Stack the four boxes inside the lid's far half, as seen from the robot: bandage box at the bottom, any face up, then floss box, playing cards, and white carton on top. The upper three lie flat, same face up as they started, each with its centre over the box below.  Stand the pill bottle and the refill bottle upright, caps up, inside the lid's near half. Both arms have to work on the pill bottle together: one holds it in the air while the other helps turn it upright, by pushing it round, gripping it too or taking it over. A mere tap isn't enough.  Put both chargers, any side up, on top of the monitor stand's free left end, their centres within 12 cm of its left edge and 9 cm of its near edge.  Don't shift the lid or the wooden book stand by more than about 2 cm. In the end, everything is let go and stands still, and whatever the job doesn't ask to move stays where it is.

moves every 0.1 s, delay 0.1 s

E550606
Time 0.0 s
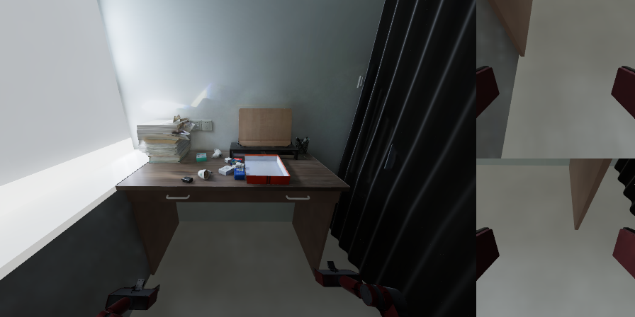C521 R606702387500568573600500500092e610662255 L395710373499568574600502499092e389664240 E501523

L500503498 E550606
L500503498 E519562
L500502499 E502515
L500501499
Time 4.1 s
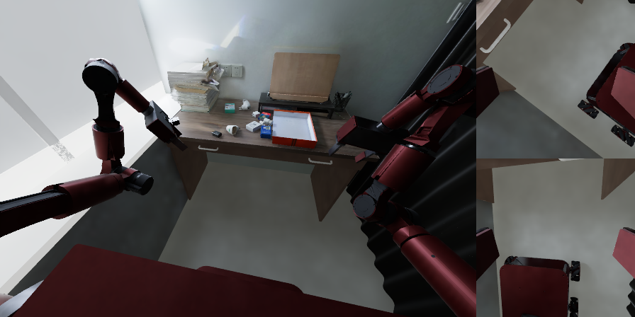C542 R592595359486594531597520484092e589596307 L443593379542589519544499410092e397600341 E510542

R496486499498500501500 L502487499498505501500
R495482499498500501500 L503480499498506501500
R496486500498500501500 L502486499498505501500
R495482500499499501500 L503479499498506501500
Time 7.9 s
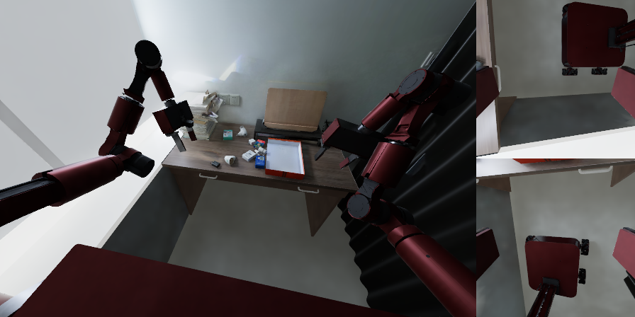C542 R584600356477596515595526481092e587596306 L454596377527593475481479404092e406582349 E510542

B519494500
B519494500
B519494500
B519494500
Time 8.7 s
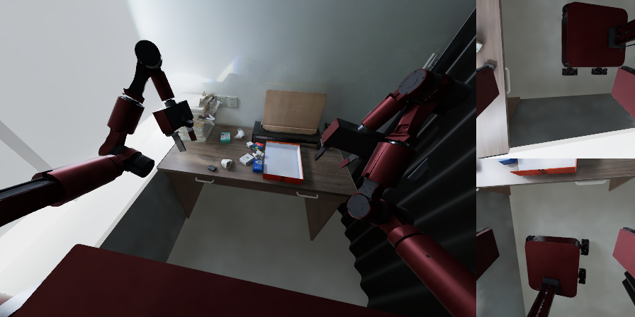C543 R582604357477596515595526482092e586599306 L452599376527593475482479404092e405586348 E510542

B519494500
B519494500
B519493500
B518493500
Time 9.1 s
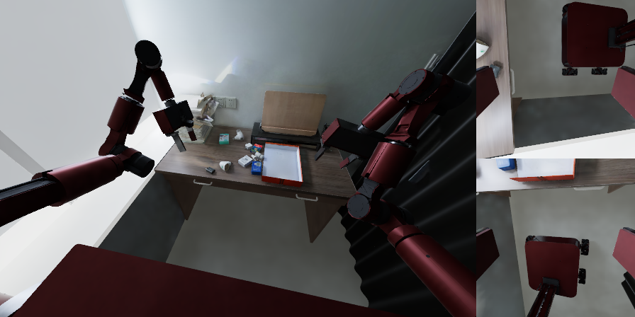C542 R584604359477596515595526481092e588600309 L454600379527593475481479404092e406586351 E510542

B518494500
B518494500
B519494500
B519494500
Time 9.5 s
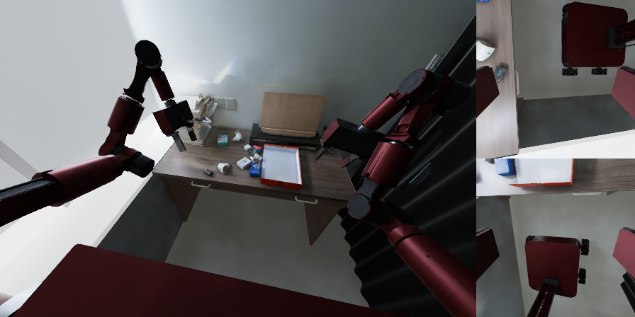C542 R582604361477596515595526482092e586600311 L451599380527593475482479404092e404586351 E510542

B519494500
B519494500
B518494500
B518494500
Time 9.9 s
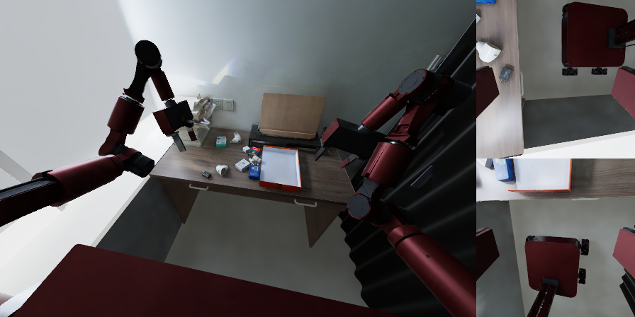C542 R582602358477596515595526482092e586598308 L452597378527593475482479404092e404584349 E510542

B518494500
B519494500
B519494500
B519494500
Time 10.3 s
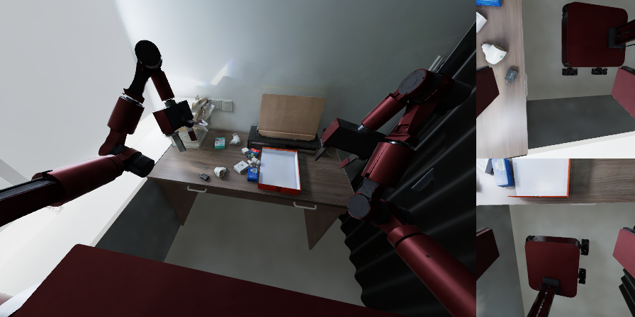C542 R584600357477596515595526482092e588596307 L454595376527593475482479404092e406582348 E510542

B519494500
B518494500
B518493500
B518493500
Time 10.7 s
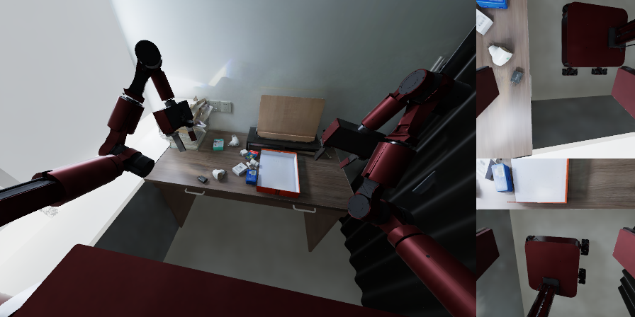C543 R582604357477596515595526482092e587599306 L452599375527593475482479404092e405586347 E510542

B519493500
B519494500
B519494500
B519494500
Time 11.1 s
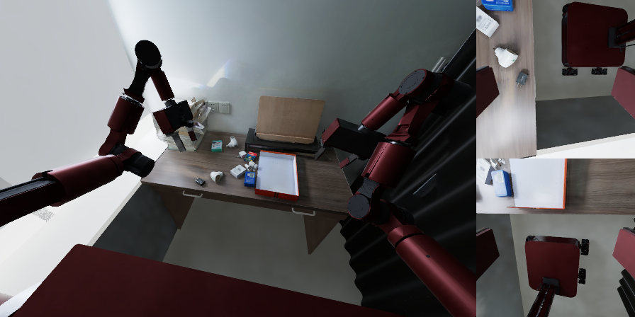C542 R584601356477596515595526482092e588596305 L453596375527593475482479404092e406583347 E510542

B519494500
B519494500
B518494500
B518494500
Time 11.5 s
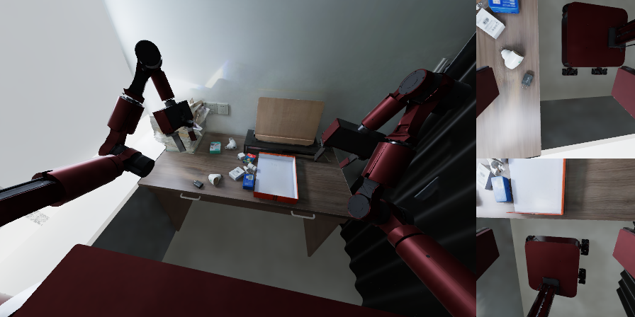C542 R581603358477596515595526483092e586599308 L451599376527593475483479404092e404585347 E510542

B518494500
B518494500
B519494500
B519494500
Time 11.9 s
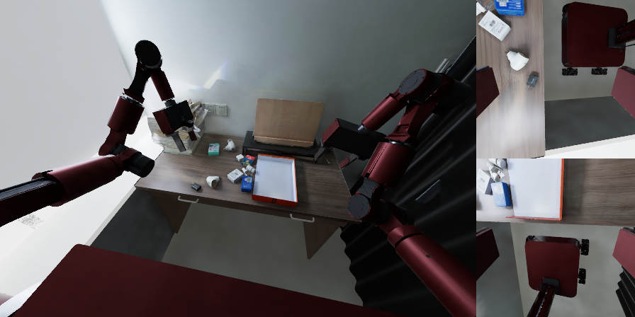C542 R582599358477596515595526481092e586594307 L452594378527593475481479404092e404581349 E510542

B519494500
B519494500
B519494500
B518494500
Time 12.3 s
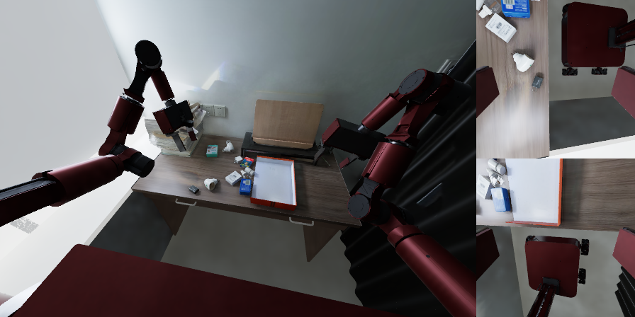C542 R581606358477596515595526481092e585601308 L451601379527593475481479404092e403588351 E510542

B518494500
B518494500
B518494500
B519494500
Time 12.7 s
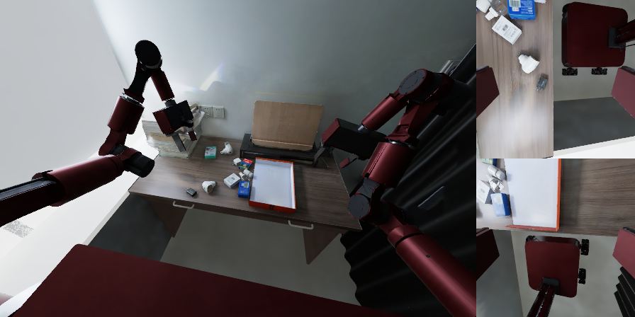C542 R584601356476596515595526484092e589596306 L453596373527593475484479404092e406583344 E510542

B519494500
B519493500
B519493500
B519493500
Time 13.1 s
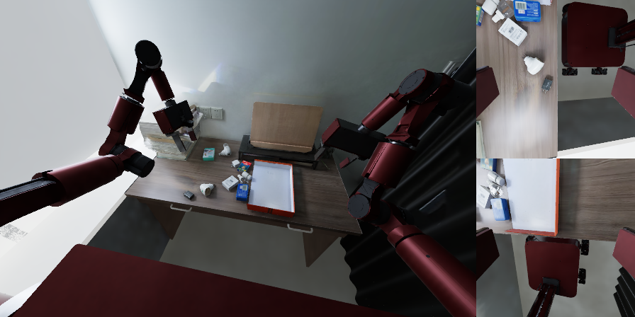C542 R581604359477596515595526482092e585599309 L451599378527593475482479404092e404586350 E510542

B519494500
B518494500
B518494500
B518494500
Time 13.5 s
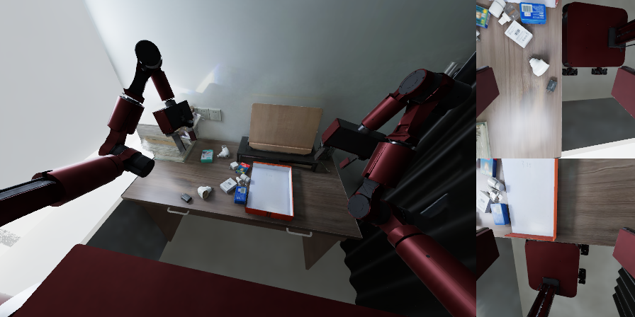C542 R584600360477596515595526482092e588595309 L453595379527593475482479404092e406582351 E510542

B518494500
B519494500
B519494500
B519494500
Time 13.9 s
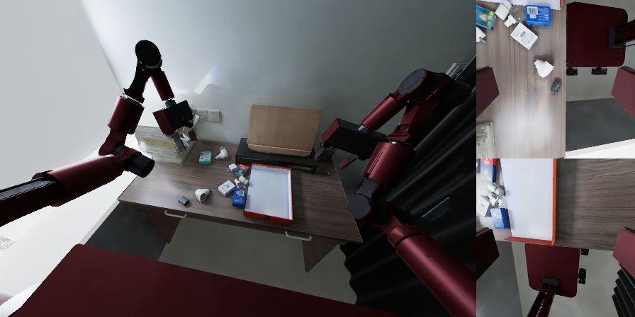C542 R582604359477596515595526482092e587600308 L452600377527593475482479404092e405586349 E510542

B519494500
B518494500
B518494500
B518494500
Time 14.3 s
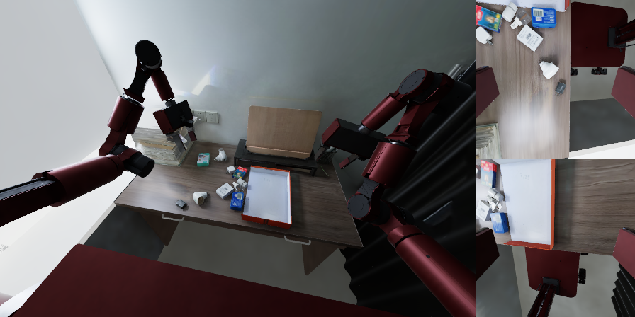C542 R580601354477596515595526482092e584596303 L449596373527593475482479404092e402583345 E510542

B519494500
B519494500
B519494500
B519494500
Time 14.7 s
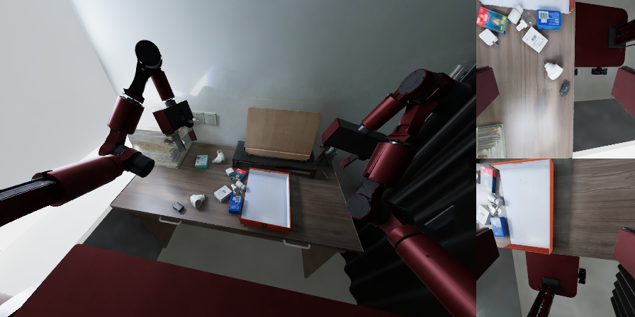C542 R583602358477596515595526482092e587597308 L453597377527593475482479404092e405584349 E510542

B518494500
B518494500
B518494500
B519494500
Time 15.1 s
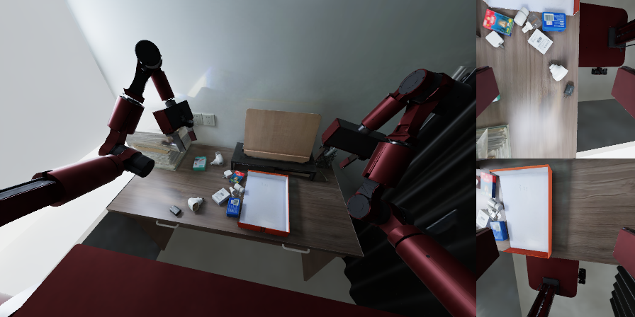C542 R582601358477596515595526482092e586596308 L451596376527593475482479404092e404583348 E510542

B519494500
B519493500
B519493500
B518494500
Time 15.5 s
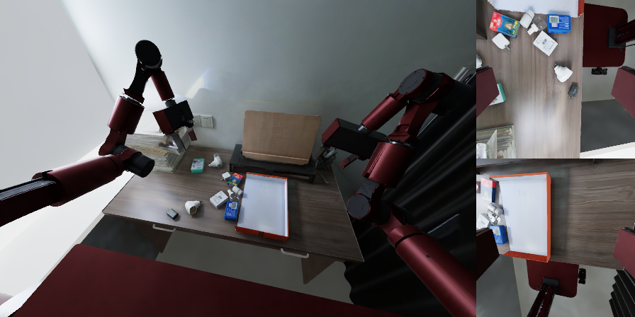C542 R584604358477596515595526481092e588599307 L454599378527593475481479404092e406586350 E510542

B518494500
B518494500
B514495500
B509496500
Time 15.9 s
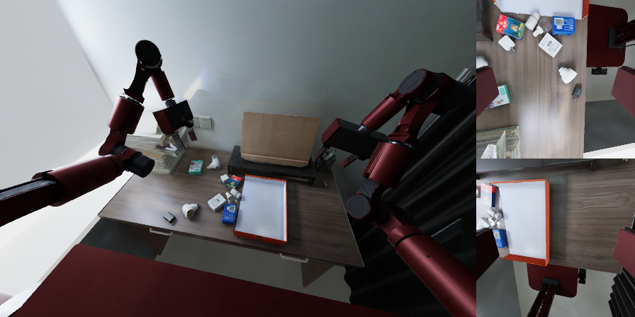C542 R582603356477596515595526481092e586598305 L452598376527593475481479404092e404585348 E510542

B505498500
hold
hold
hold
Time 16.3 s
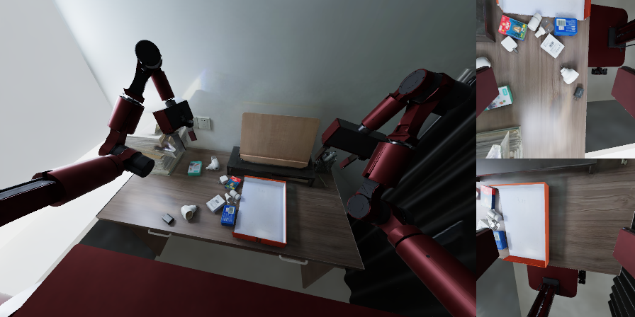C542 R584602355477596515595526480092e587597305 L454597376527593475480479404092e406584349 E510542

hold
L501502501500498501500e501502499
L502508504501495502500e502507498
L504517508502490502500e503514496
L507526511503485503500e504522493
L508533514504481503500e505528491
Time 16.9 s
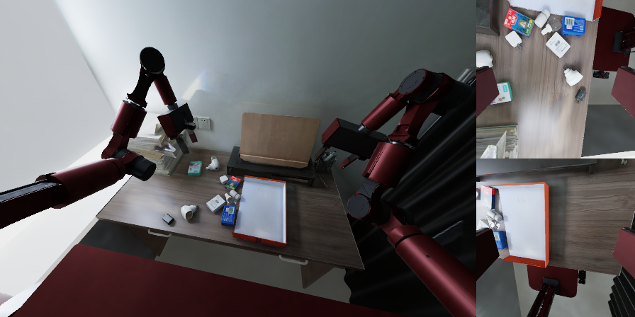C542 R584602355477596515595526480092e587597305 L455603379526594480492481402092e407589347 E510542

L507538517505478503500e506532488
L506542518505475503500e507535485
L505544519506472503500e508539482
L503543519507471502500e508539479
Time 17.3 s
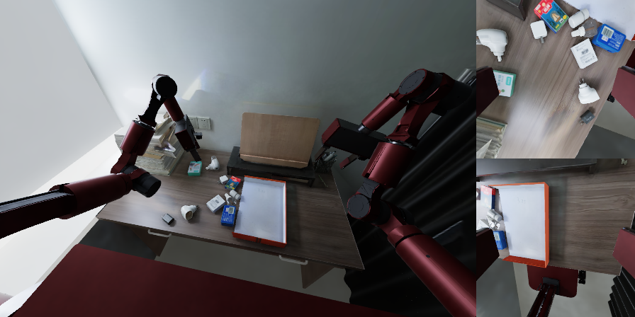C542 R584602355477596515595526480092e587597305 L458619387527596497529489405092e410603342 E510542

L500542518508470501500e508541475
L496540516509469500500e508542471
L492535514510470499500e507540469
L490532512511470498500e507539466
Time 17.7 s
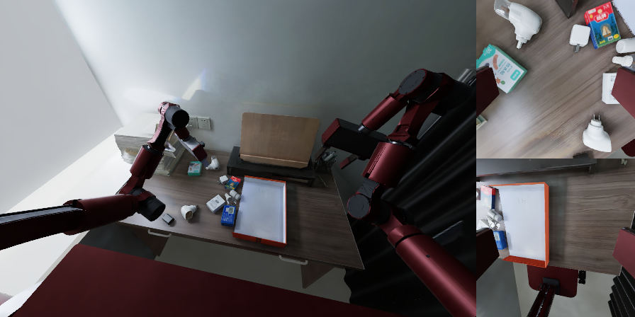C542 R584602355477596515595526480092e587597305 L458636395522595522569500428092e413620331 E510542

L487527509511471497500e507537465
L484522505511473496500e506534464
L481517502511474495500e505530465
L480514499510477496500e504526467
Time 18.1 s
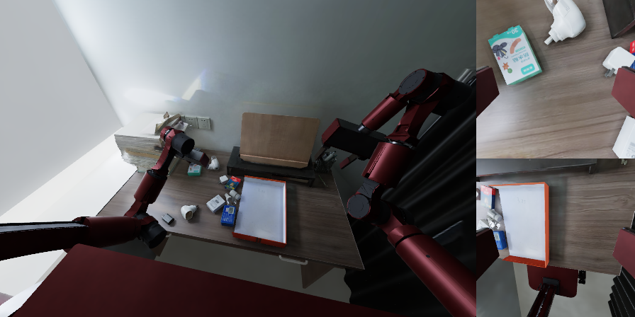C542 R584602355477596515595526480092e587597305 L451646400513588545593504464092e415635317 E510542

L480509499510480497500e504521470
L483506497509483496500e504517473
L485503496507486497500e503513478
L488502496505490498500e502508485
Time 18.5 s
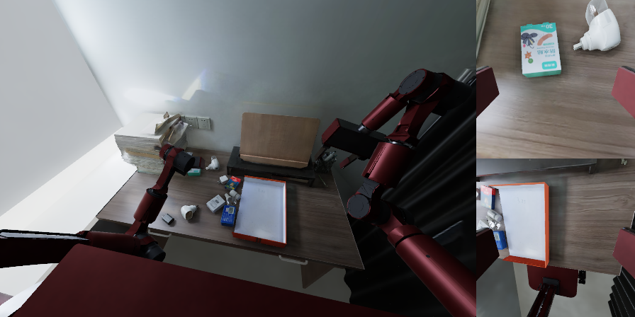C542 R584602355477596515595526480092e587597305 L443649399503580560600501493092e416644305 E510542

L493501498502495499500e501504491
L498500499e501501497
hold
hold
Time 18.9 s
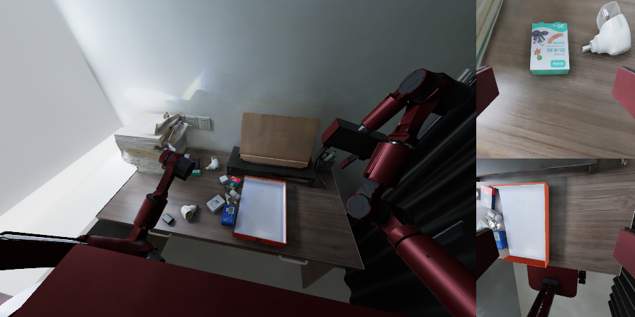C542 R584602355477596515595526480092e587597305 L441650398500578562600500500092e417646301 E510542

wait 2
L499504504501500500495
L498509508501500500495
L497510509
L498510508
L498510508
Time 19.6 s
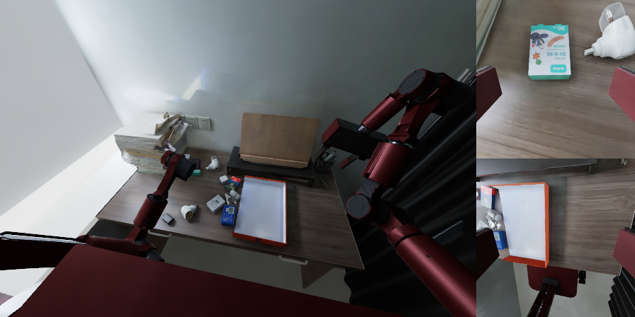C542 R584602355477596515595526480092e587597305 L441653402500578563600500500087e416646301 E510542

L498510509
L498507507
L498508507
L498509508500499500500
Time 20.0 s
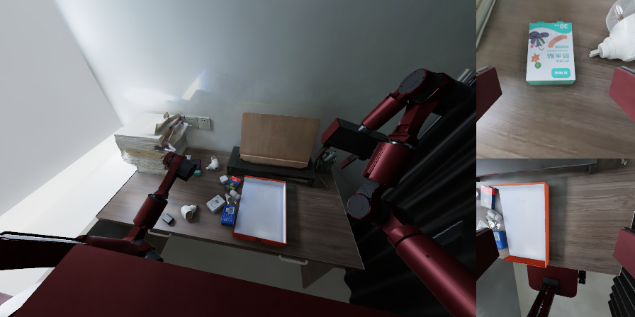C542 R584602355477596515595526480092e587597305 L440657405500578563600500500087e414646301 E510542

L498510509
L498510509
L497510509
L497509509
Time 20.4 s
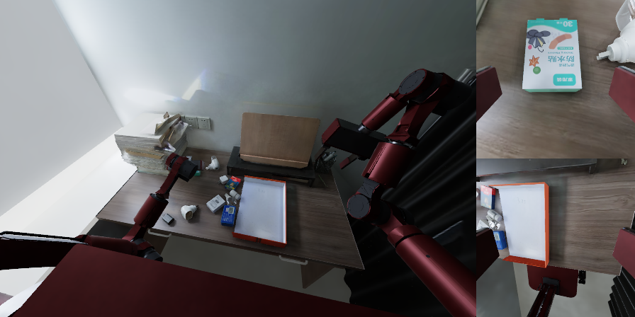C542 R584602355477596515595526480092e587597305 L440662409500578563600500501087e414646301 E510542

L499507507
L499507507
L499509508
L499508507
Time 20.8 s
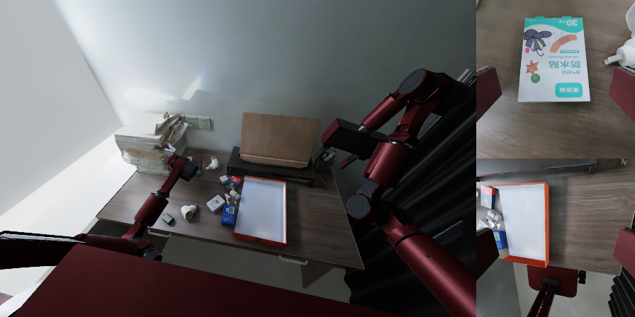C542 R584602355477596515595526480092e587597305 L439666412500578563600500501087e413646302 E510542

L500508507
L500510508
L499510508
L499507505
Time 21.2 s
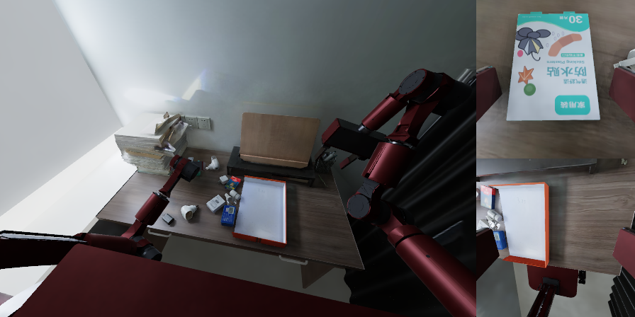C542 R584602355477596515595526480092e587597305 L439670415500578563600500501087e412645303 E510542

L500505505
L500507506
L499504504500499499495
L499500501500500499495
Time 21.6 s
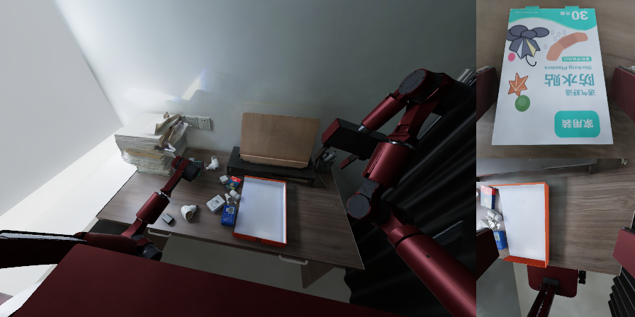C542 R584602355477596515595526480092e587597305 L439673417500578563600500501085e412645304 E510542

L500499500500500500490
L500500500500500500490
L500500500500500500490
L500499500500500500490
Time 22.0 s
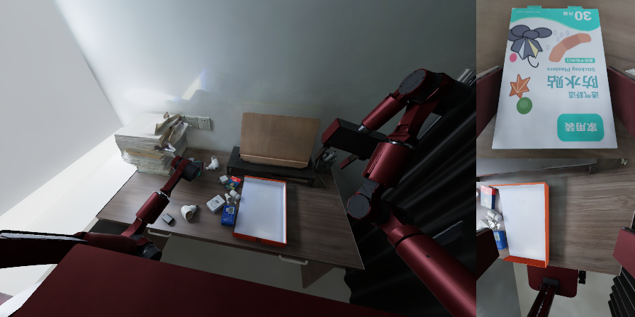C542 R584602355477596515595526480092e587597305 L439673418500578563600499502070e412645304 E510542

L500500499500500500490
L500500500500500500490
L500500500500500500490
L500499500500500500490
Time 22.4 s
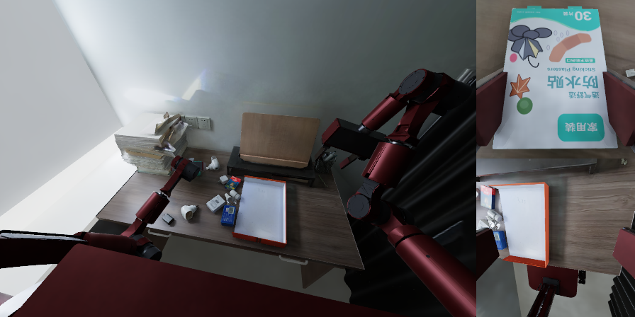C542 R584602355477596515595526480092e587597305 L439673418500578563600499502059e412645304 E510542

L500499500500500500495
L500500500500500500495
L501481485500500500495
L501461469500500500505
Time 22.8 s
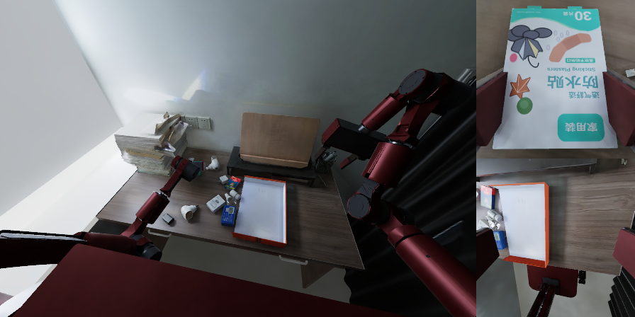C542 R584602355477596515595526480092e587597305 L439671417500578563600499502059e412645304 E510542

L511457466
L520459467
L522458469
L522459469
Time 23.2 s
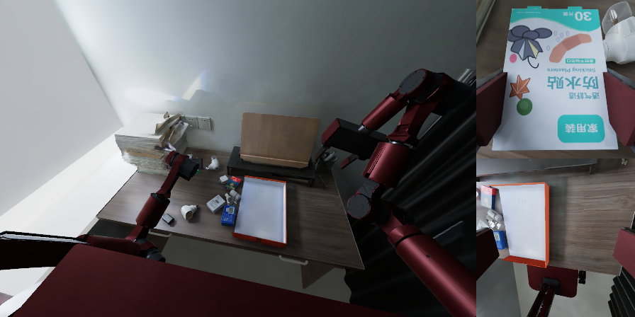C542 R584602355477596515595526480092e587597305 L443654403500578563600499502056e418645302 E510542

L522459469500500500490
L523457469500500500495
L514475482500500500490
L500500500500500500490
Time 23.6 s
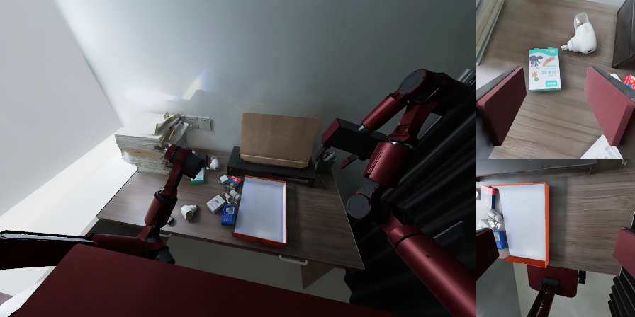C542 R584602355477596515595526480092e587597305 L452637390500578563600499502043e428642303 E510542

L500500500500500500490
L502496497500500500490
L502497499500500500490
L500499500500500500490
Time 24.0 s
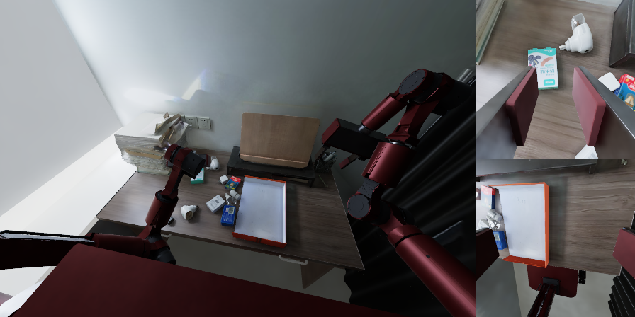C542 R584602355477596515595526480092e587597305 L452637389499578563600499502025e429642303 E510542

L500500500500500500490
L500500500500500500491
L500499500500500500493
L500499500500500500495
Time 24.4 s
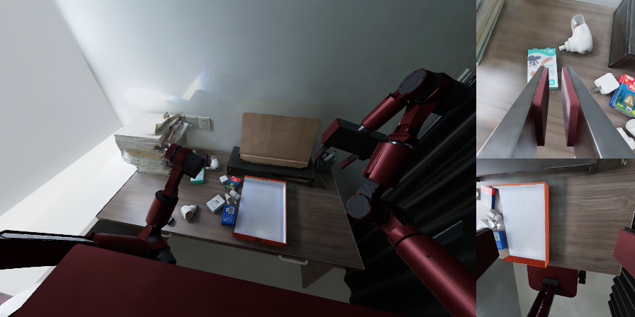C542 R584602355477596515595526480092e587597305 L452637389499578563600499502007e429642303 E510542

hold
hold
hold
L498505502500500500540
